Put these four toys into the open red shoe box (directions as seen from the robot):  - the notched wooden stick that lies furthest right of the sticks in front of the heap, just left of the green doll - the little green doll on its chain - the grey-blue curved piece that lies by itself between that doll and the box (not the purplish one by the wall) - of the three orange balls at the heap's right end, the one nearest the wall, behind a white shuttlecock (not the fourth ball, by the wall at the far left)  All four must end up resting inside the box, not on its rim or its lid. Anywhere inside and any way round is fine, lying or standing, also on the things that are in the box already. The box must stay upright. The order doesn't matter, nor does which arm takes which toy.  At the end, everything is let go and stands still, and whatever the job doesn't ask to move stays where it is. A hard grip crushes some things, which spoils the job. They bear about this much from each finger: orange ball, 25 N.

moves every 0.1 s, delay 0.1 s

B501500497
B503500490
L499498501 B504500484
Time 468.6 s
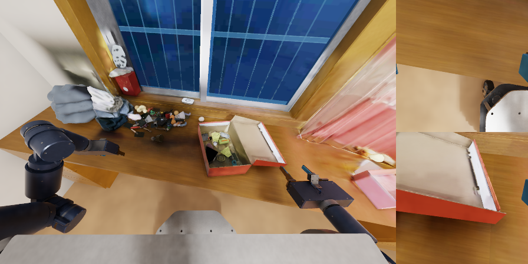C550 R605633311499538593600498502092e607607169 L393643331504595531600496500092e372624272 E500550

B505500482
B506501480
B506501479
B506501479
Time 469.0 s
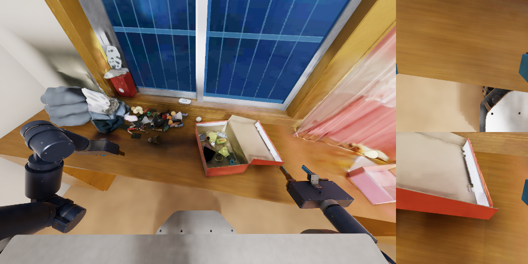C550 R606633311500538593600498501092e606607169 L395643333504595531600496499092e373624272 E500550

B506501478
B506501478
B506501478
B507501478
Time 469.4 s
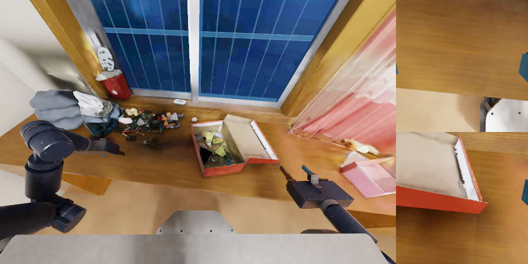C551 R605634311500538593600498501092e605608170 L394644335504595531600496498092e372625275 E500550

B507501478
B507501478
B506501479
B506501479
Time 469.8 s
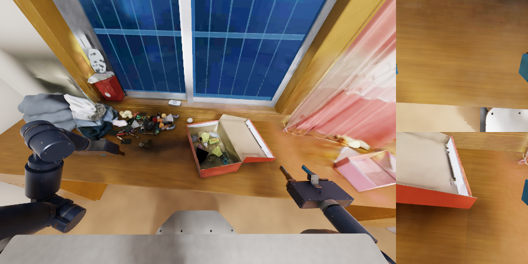C550 R607632309500538593600498501092e608606167 L396642331504595531600496498092e374623271 E500550

B506501479
B506502478
B506502478
B506502478
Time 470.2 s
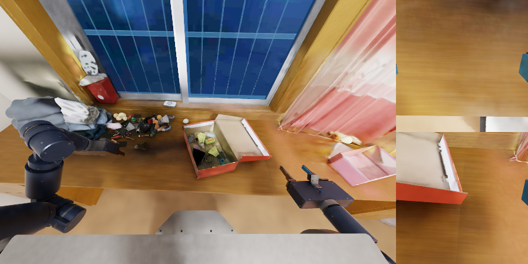C550 R608632308500538593600498501092e608606166 L397642332504595531600496498092e375623271 E500550

B506501478
B507501478
B507501478
B507501478
